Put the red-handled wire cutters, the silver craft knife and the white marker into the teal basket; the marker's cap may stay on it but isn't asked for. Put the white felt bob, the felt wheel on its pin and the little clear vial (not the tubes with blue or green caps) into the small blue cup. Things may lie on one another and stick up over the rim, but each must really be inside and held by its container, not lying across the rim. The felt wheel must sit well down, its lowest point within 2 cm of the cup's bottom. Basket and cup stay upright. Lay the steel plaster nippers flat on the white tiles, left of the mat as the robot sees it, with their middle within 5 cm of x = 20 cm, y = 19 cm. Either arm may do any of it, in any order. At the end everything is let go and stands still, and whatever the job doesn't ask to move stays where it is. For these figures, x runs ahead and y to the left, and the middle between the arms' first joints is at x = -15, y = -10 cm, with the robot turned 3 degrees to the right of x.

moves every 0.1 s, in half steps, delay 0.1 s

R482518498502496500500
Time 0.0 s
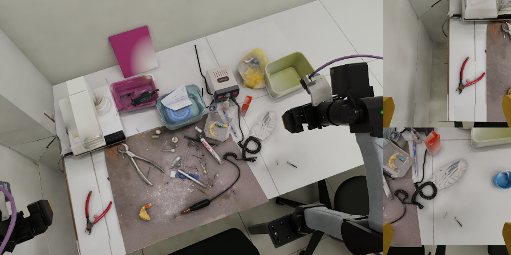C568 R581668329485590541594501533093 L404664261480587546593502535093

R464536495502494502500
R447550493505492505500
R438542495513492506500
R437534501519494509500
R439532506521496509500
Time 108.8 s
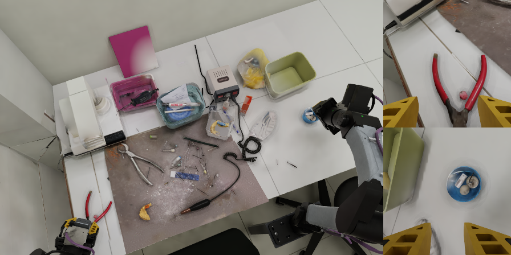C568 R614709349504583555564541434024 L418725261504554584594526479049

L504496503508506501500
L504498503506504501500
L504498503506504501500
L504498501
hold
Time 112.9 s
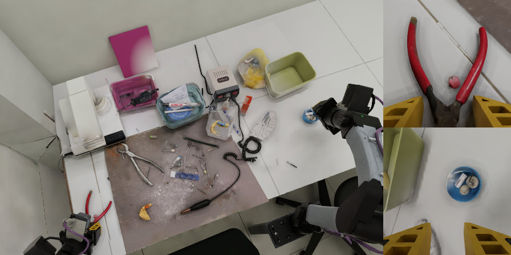C568 R614709349504583555563541434024 L419740262518566573597501475040

hold
L500500500500500500493
L500500500500500500493
L500500500500500500495
hold
hold
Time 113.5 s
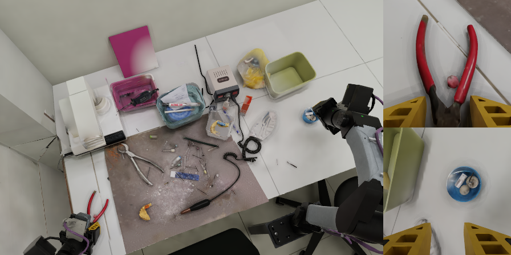C568 R614709349504583555563541434024 L419740262518566573597501475035

hold
L500500500500498500466
L500500500500500500466
L500500500500500500467
hold
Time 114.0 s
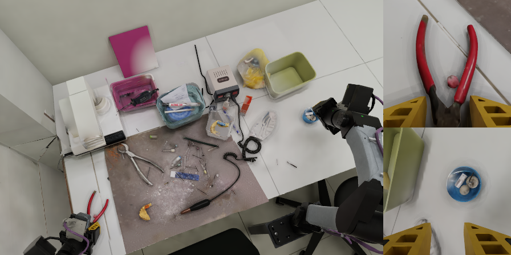C568 R614709349504583555563541434024 L419740262518566573597501475034

hold
L500476500511500512490
L498452500521500521490
L500426502532500531490
L506418503536502533490
L523424511529504526490
L538434517522506519490
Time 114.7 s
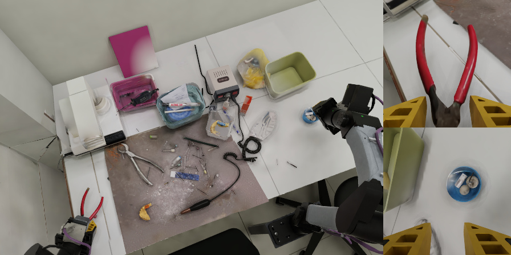C568 R614709349504583555563541434024 L418728262507556582595522477034

L559452528509508507490
L564466533500506498490
L563472539493502495490
L552462546495498495490
L544448559500496498490
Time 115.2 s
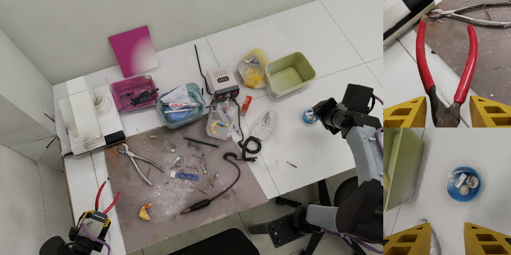C568 R614709349504583555563541434024 L432721267514555582590526466034

L539450566503496496490
L539456570501496496490
L540454576503498496490
L541448582508498497490
L542446589511500495490
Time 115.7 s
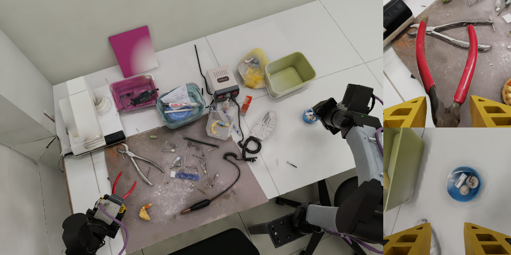C568 R614709349504583555563541434024 L444718277520562576589521459034

L542448591513502496490
L543444597515502496490
L547440601517504494490
L549440602517504494490
L551442602517504492490
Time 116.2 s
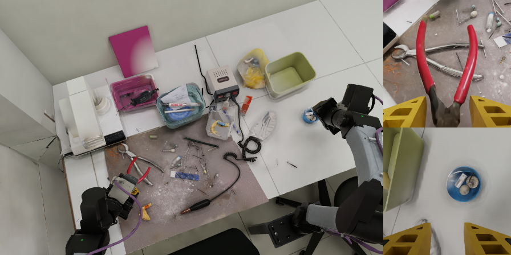C568 R614709349504583555563541434024 L454716289525567570587516453034

L551446600515506492490
L551450600515506492490
L551452598513508492490
L554456594511508491490
L554458590507510491490
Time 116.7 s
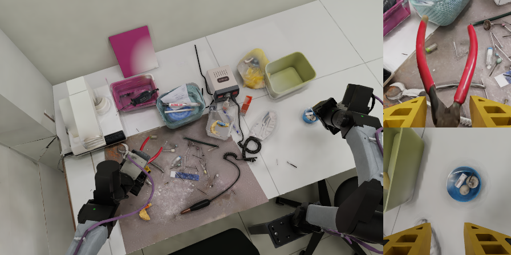C568 R614709349504583555563541434024 L463712306530565569585515449034

L557462587506512489490
L557466585504512488490
L557470583504514488490
L558470581502514488490
L556470580502516488490
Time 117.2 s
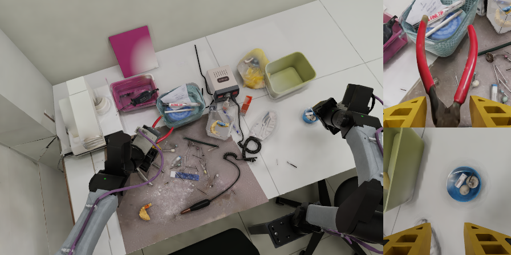C568 R614709349504583555563541434024 L471707323536564567582512444034

L556470580502516486490
L555472582502516486490
L554474580502516488490
L554476578502516488490
L554476574502518488490
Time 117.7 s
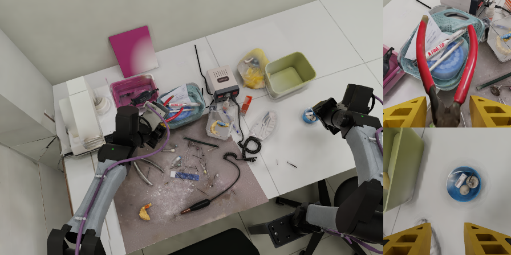C568 R614709349504583555563541434024 L478703340544563564579507439034

L544484548501514490490
L541490542499514490490
L539494538499514492490
L540490546501514492490
L536494533501512492490
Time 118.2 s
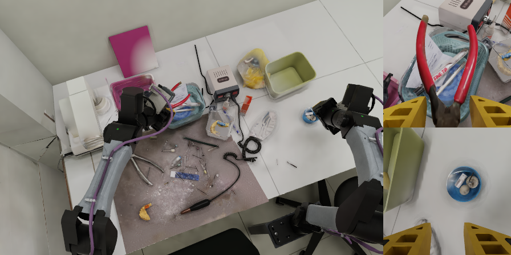C568 R614709349504583555563541434024 L483700351549561562576504435034

L531508520497510495490
L529516512495510495490
L527520512494510497490
L523524509494508497490
L523522509496508497490
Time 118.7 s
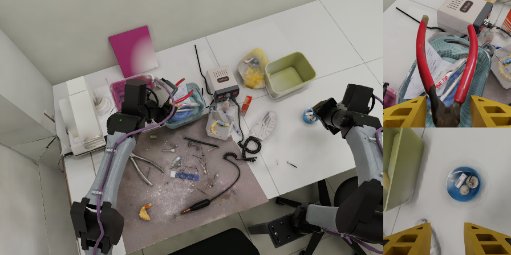C568 R614709349504583555563541434024 L485702355551563558575500434034

L523520511499508496490
L524516513499508496490
L525510511501508496490
L523506507503508496490
L522504503503508496490
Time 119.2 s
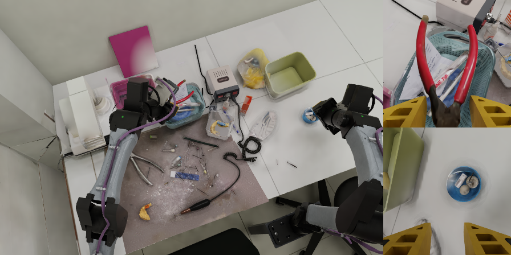C568 R614709349504583555563541434024 L485705356551566555575498433034

L522500505505508497490
L521498507505508495490
L521498509507508495490
L519502507506508497490
L513500506506506497490
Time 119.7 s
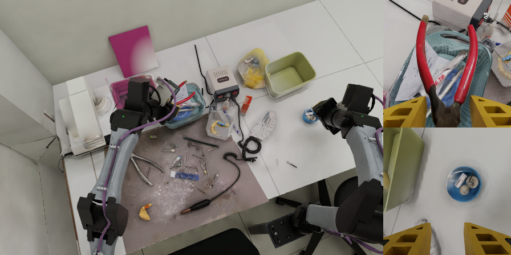C568 R614709349504583555563541434024 L487705356553566553573496432034

L507496507506502499490
L503494510506500499490
L499496508
L497500506
L497500504
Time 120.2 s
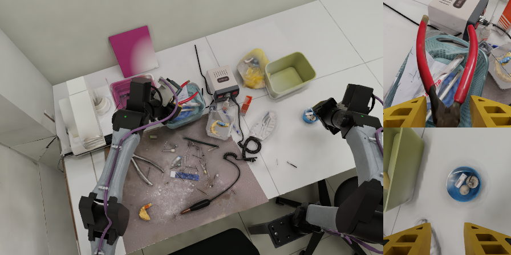C568 R614709349504583555563541434024 L489705357554564554572497431034

L498502502
L496504499
L496506499
L498504500
L498504500
L498504500
L498504500
L498504500
L498504500
L498504500
hold
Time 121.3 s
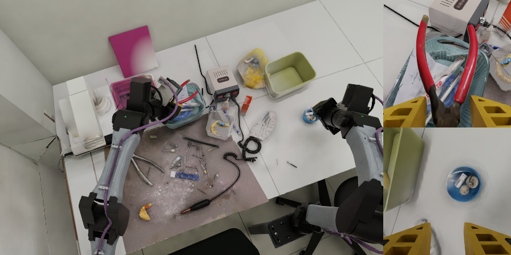C568 R614709349504583555563541434024 L489705357554564554572498431034

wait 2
L498522500496500501490
L498540500492500501490
L498542500492500501490
L498544500492500501490
L498538500492500501490
L498532498494500501490
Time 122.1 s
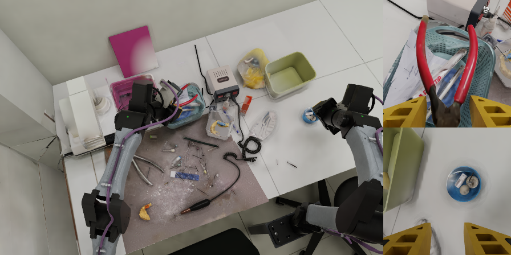C568 R614709349504583555563541434024 L489711357554566552572495431034

L498530498494500501490
L496518497
L498516500
L498520500
L498526498496500501490
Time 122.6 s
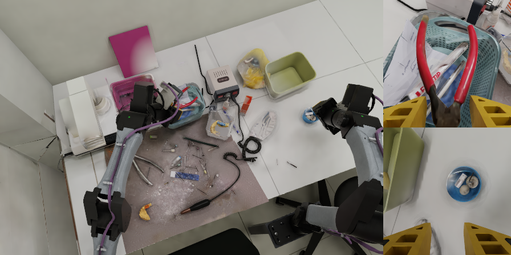C568 R614709349504583555563541434024 L489715357554568550572494431034

L496530499
L498524500
L498518500
L498510502
L497504504
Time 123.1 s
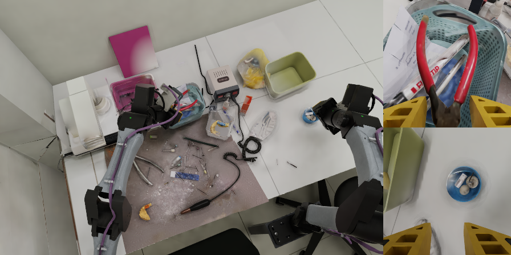C568 R614709349504583555563541434024 L488719356553569548572493431034

L497502504
L497502504
hold
L498504500498500500514
L500504500498500500509
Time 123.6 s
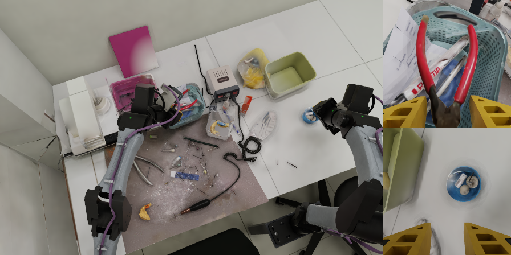C568 R614709349504583555563541434024 L489719357554569549572493431034

L500504498498500500508
hold
hold
hold
hold
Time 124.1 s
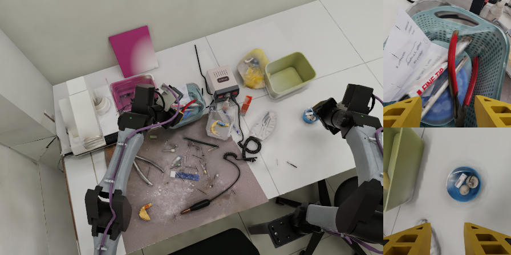C568 R614709349504583555563541434024 L489719357554569549572493431043

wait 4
L500476498504500499500
L500452498510500497500
L497426495514496498500
L495396493519494497500
L480374481516480498500
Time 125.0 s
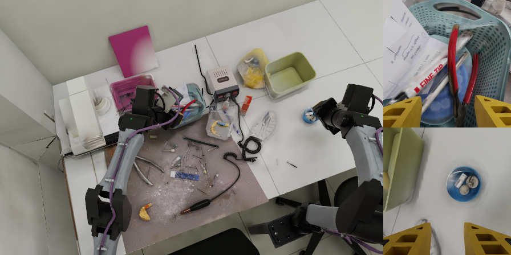C568 R614709349504583555563541434024 L488721356554569548572492431043

L464372471510468501500
L453390461501456504500
L451406463497450506500
L449430459493446507500
L450444453491446507500
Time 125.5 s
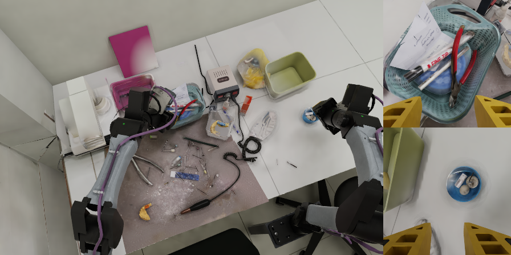C568 R614709349504583555563541434024 L482710350542573555583493445043

L447452444491444507500
L446452440493442507500
L444448440495440507500
L441446441499438506500
L441452441503438506500
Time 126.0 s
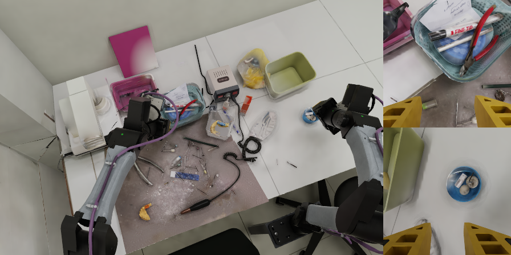C568 R614709349504583555563541434024 L474710340521580557596493473043

L439460441505436507500
L443468448509436507500
L446470454515436506500
L449476461522436505500
L450478467527436506500
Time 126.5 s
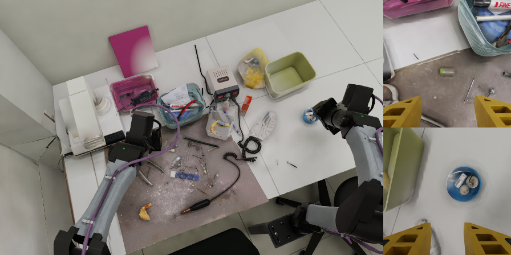C568 R614709349504583555563541434024 L465713329498584555600499506043

L453480473531438506500
L455480478535438507500
L454484480540438505500
L454486480542436506500
L456482482542440506500
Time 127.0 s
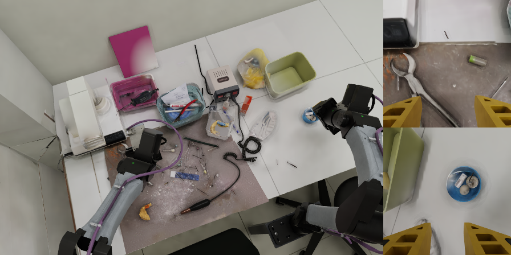C568 R614709349504583555563541434024 L459723321475579555593503537043

L461476487540446505500
L465474491538452505500
L471472494529464506500
L473480490525468506500
L475488489519472507500
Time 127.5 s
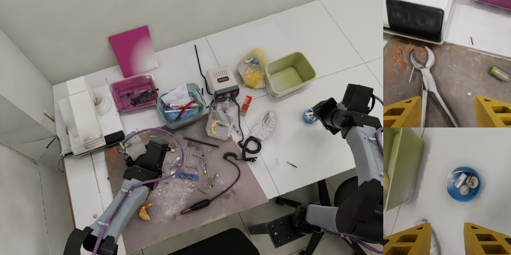C568 R614709349504583555563541434024 L455725319460571558581498559043

L478496485517474508500
L478500483515476508500
L478506481513476510500
L476510481511476510500
L478506483509478509500
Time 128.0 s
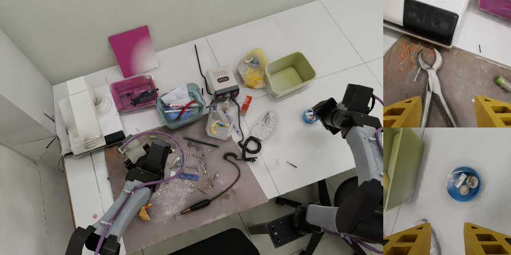C568 R614709349504583555563541434024 L454726318453567558574494567043

L482500485509484509500
L484496486507488509500
L486494486507490509500
L486494486505490509500
L486494486505492509500
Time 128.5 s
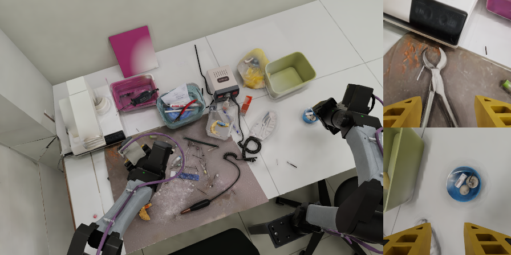C568 R614709349504583555563541434024 L453727317451566557571493570043

L487494488505492509500
L489494490503494508500
L493490495503496505500
L494490497
L496492497
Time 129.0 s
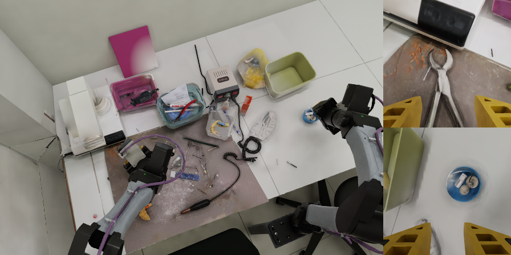C568 R614709349504583555563541434024 L452727316447563556569494572043

L498492500
L500492500
L500494500
L500494500
L500494500
L500494502
L500492502
L500492502
L500494502
L500494502
L500494502
hold
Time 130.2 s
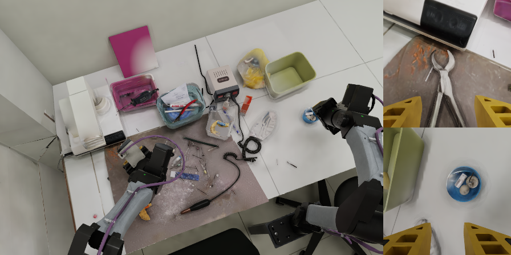C568 R614709349504583555563541434024 L451727316446563556568494573043

hold
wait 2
L488518513498496502500
L477532521496492501500
L479534523496492501500
L477548523494492503500
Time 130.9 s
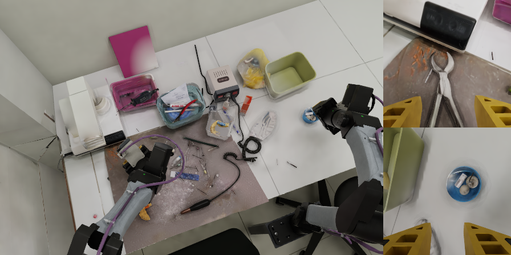C568 R614709349504583555563541434024 L451726316446563556568493573043

L479560517489494505500
L484562516489496505500
L486554516492496503500
L490548515494496503500
L492544513494496501500
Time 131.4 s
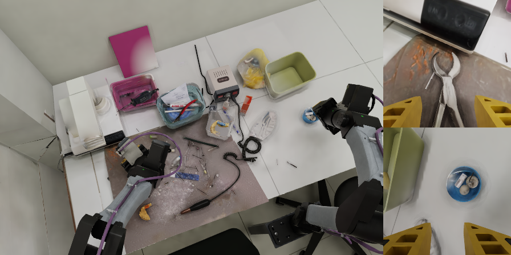C568 R614709349504583555563541434024 L448732318443564552566497575043

L494546511494498501500
L495546509494498503500
L495548509492498503500
L495546509494498503500
L493540507494498501500
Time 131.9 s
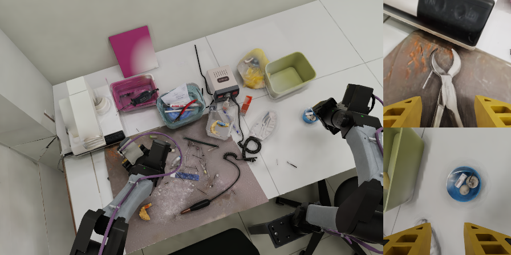C568 R614709349504583555563541434024 L448735319443564551566499575043

L493534507
L493530507
L493532507
L493532507
L495528505
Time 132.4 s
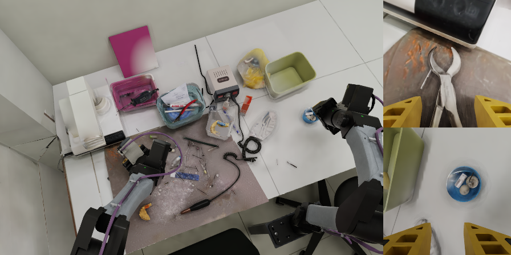C568 R614709349504583555563541434024 L448737319443565550566500576043

L498518502
L500504502
hold
hold
hold
L500500500500500502460
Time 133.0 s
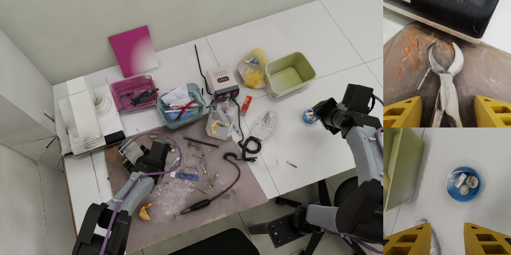C568 R614709349504583555563541434024 L447739319442565549565501576043

L500500500500500502460
L500502498500500500473
L500502498500500502473
L500502498498500502473
L500476498504500499490
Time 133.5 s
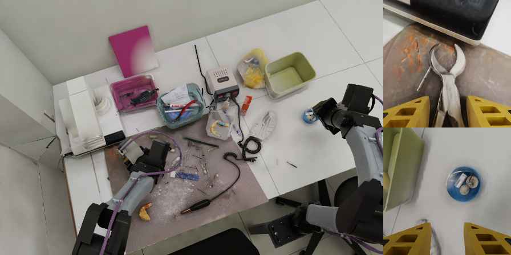C568 R614709349504583555563541434024 L447739320442565549565501576029

L500450498510500497490
L501422496515500496490
L503394494521500495490
L509378475523504495490
L514370458525508497490
L521388436520512501490
L530406427516516504490
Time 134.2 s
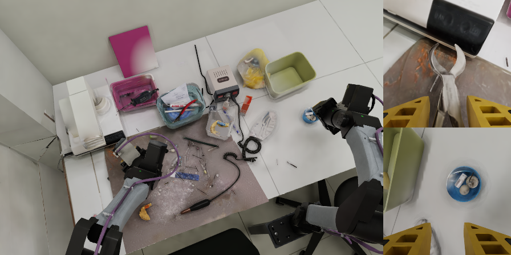C568 R614709349504583555563541434024 L447728316444564554566494575029

L527422423515518506490
L515424421515518508490
L488426424519518509490
L473426432521518509490
L456434441523518507490
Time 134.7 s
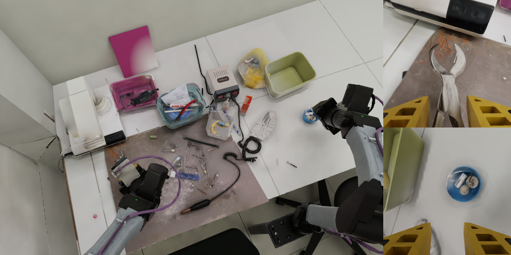C568 R614709349504583555563541434024 L449722298450562560575496566029

L448442452523518507490
L438452465522518505490
L431456474521518507490
L429458488523522507490
L430460498525524508490
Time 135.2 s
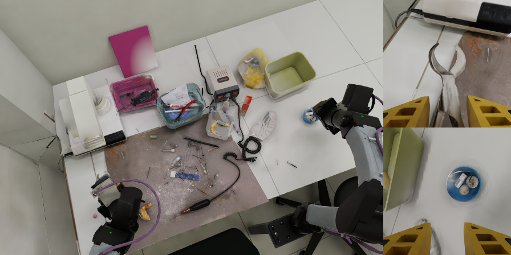C568 R614709349504583555563541434024 L435720286452559565580499560029

L431458515525526508490
L434456527527528508490
L438452540529532508490
L439450544533532511490
L468448542531530510490
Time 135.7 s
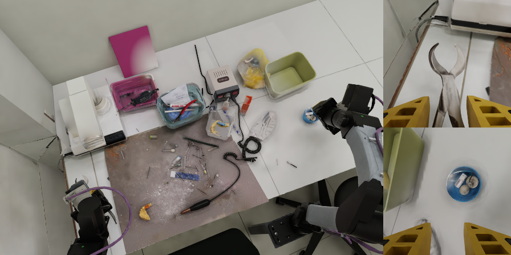C568 R614709349504583555563541434024 L416722283455557569584500554029

L482468542525528508490
L489478537519526507490
L483486534518524504490
L486486526516516504490
L498480528516514504490
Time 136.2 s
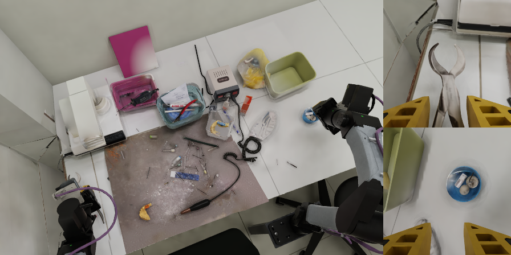C568 R614709349504583555563541434024 L409727285461558572588500547029

L510476530518514504490
L508472527518510504490
L504470527518508504490
L502468527518508504490
L502470527518508504490
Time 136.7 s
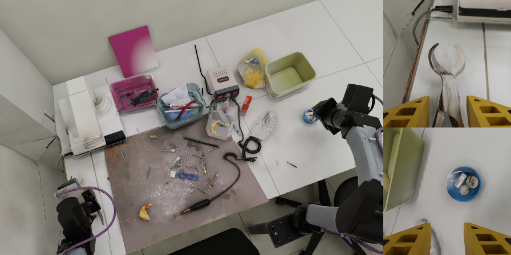C568 R614709349504583555563541434024 L409732285464561570589501545029

L502470527518506504490
L500462528520506505490
L500456528522506505490
L500452528524506505490
L500450528524506505490
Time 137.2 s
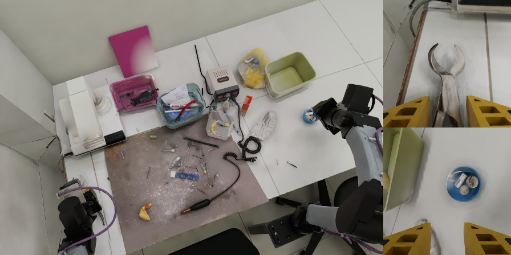C568 R614709349504583555563541434024 L409734285465563569590502544028

L500452528524506505490
L500452528522506505490
L499456524520504505490
L499462520518502504490
L498466516514502504490
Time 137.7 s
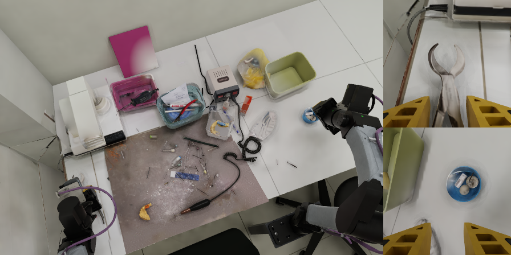C568 R614709349504583555563541434024 L409732287466560572591500542028

L498472512512500504490
L499482506506500503490
L500490502
hold
hold
